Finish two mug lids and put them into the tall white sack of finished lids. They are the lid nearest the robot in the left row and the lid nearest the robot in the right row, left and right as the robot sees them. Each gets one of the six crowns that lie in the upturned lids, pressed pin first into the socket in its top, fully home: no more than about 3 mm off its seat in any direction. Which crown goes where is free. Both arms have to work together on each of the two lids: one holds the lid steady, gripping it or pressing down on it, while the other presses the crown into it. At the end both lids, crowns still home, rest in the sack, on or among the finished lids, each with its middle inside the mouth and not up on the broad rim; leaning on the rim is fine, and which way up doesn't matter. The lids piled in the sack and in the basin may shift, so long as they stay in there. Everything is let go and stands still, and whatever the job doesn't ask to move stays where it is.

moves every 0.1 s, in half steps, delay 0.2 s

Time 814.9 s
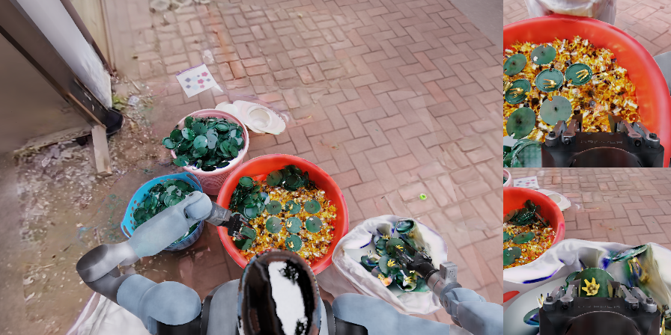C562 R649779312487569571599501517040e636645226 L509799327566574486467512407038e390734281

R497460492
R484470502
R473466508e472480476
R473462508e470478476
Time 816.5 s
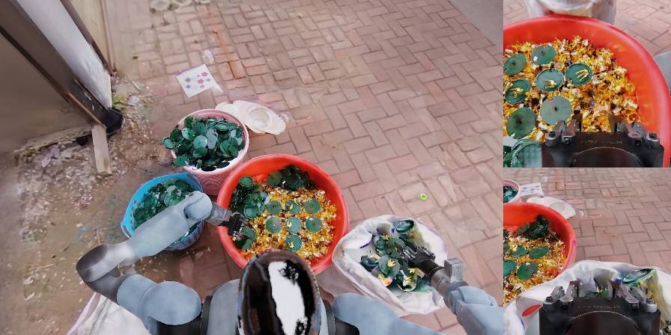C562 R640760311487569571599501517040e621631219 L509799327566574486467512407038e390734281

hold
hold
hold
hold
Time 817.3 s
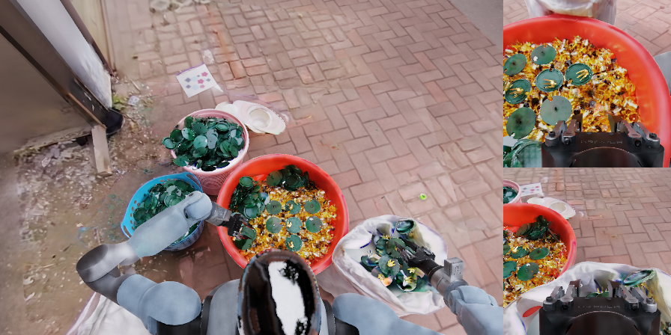C562 R640759312487569571599501517040e620631219 L509799327566574486467512407038e390734281

hold
hold
hold
hold
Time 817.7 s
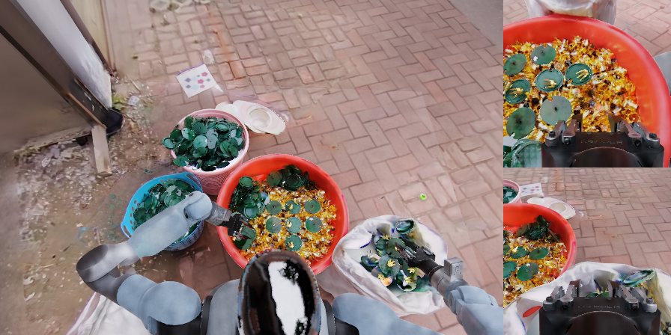C562 R640759312487569571599501517040e620631219 L509799327566574486467512407038e390734281

hold
hold
hold
hold
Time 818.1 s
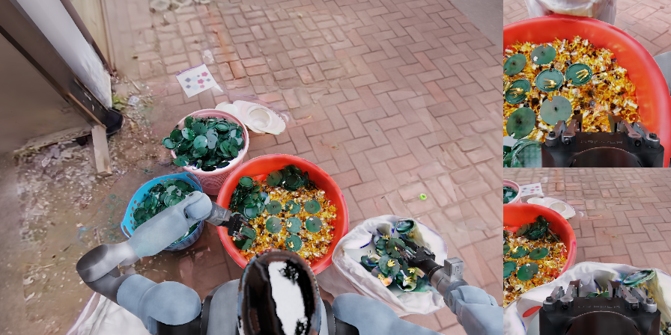C562 R640759312487569571599501517040e620631219 L509799327566574486467512407039e390734281

done
